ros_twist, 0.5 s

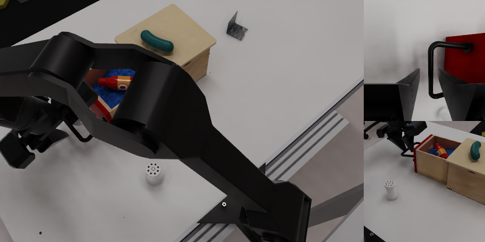R 380 167 49, 7 -32 -95, 1 -95 32, 30. Camera 52 168 577, 34 -30 -89, -64 -77 1

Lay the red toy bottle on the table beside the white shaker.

twist: {linear: {x: -0.006, y: 0.010, z: 0.046}, angular: {x: 0.00, y: 0.01, z: 0.01}}
gripper: {position: 0.030}
